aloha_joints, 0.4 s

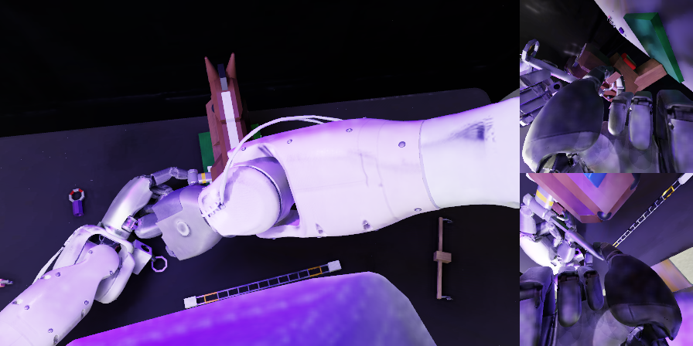R joints 118 -11 -40 96 -119 -6 14, 383 80 152, 34 0 -94, 0 -100 0, 10, tips -44 -83 191, -42 -103 196, -27 -77 97, -7 -80 92, 12 -87 82. L joints 46 -42 14 72 -60 -22 33, 476 84 95, 10 -96 -26, 100 10 1, 12, tips -44 81 186, -43 108 192, -27 81 96, -7 82 90, 12 88 79. Camera 173 13 798, 42 -6 -91, -13 -99 0
[0.804, -0.739, 0.248, 1.257, -1.055, -0.382, 0.575, 0.13, -0.044, 0.081, 0.186, -0.043, 0.108, 0.192, -0.027, 0.081, 0.096, -0.007, 0.082, 0.090, 0.012, 0.088, 0.079, 2.057, -0.190, -0.694, 1.681, -2.077, -0.109, 0.237, 0.11, -0.044, -0.083, 0.191, -0.042, -0.103, 0.196, -0.027, -0.077, 0.097, -0.007, -0.080, 0.092, 0.012, -0.087, 0.082]

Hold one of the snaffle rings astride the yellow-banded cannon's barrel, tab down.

[0.804, -0.739, 0.248, 1.257, -1.055, -0.382, 0.575, 0.00, -0.044, 0.081, 0.186, -0.043, 0.108, 0.192, -0.027, 0.081, 0.096, -0.007, 0.082, 0.090, 0.012, 0.088, 0.079, 2.054, -0.188, -0.695, 1.669, -2.077, -0.115, 0.245, 0.02, -0.044, -0.082, 0.191, -0.042, -0.103, 0.196, -0.027, -0.077, 0.097, -0.007, -0.080, 0.092, 0.012, -0.087, 0.082]
